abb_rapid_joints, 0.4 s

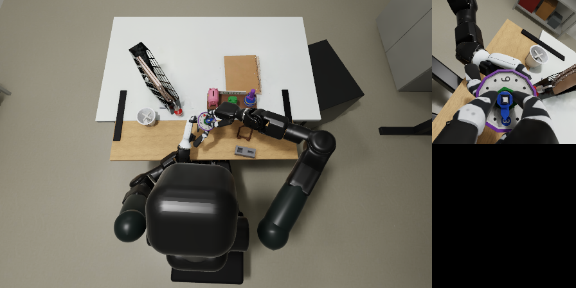R joints -89 -46 85 -9 31 11 9, 422 9 266, -9 74 -66, 83 43 36, 15, tips 6 55 210, 13 87 202, -3 55 138, -25 64 135, -47 75 136. L joints -30 17 -47 7 12 -15 51, 437 13 235, 16 -80 58, 79 45 40, 37, tips 7 47 189, 16 136 186, 25 88 133, 47 96 126, 69 107 120. Camera 31 -35 1120, 32 0 -95, 4 -100 1
T_ROB_R: MoveAbsJ [-88.9,-45.8,85.0,-8.9,30.9,11.4,8.8], vmax, fine, tool0;
T_ROB_R: g_MoveTo 15.5;
T_ROB_R: Set_thumb [5.5,55.5,209.7];
T_ROB_R: Set_index [13.0,87.4,201.9];
T_ROB_R: Set_middle [-2.5,54.6,137.7];
T_ROB_R: Set_ring [-25.3,63.6,135.3];
T_ROB_R: Set_little [-47.3,75.0,135.5];
T_ROB_L: MoveAbsJ [-30.1,16.8,-47.3,6.9,12.2,-15.4,51.4], vmax, fine, tool0;
T_ROB_L: g_MoveTo 37.2;
T_ROB_L: Set_thumb [7.1,46.8,188.7];
T_ROB_L: Set_index [16.0,136.2,185.5];
T_ROB_L: Set_middle [25.2,88.3,133.3];
T_ROB_L: Set_ring [47.0,95.6,126.1];
T_ROB_L: Set_little [68.8,106.5,120.3];

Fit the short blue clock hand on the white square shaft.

T_ROB_R: MoveAbsJ [-88.9,-45.8,85.0,-8.7,30.9,11.3,8.9], vmax, fine, tool0;
T_ROB_R: g_MoveTo 32.6;
T_ROB_R: Set_thumb [6.4,50.8,210.4];
T_ROB_R: Set_index [13.3,89.0,202.3];
T_ROB_L: MoveAbsJ [-30.2,16.7,-47.5,6.4,12.1,-15.3,51.1], vmax, fine, tool0;
T_ROB_L: g_MoveTo 0.0;
T_ROB_L: Set_thumb [6.9,46.1,188.4];
T_ROB_L: Set_index [16.0,135.9,185.5];
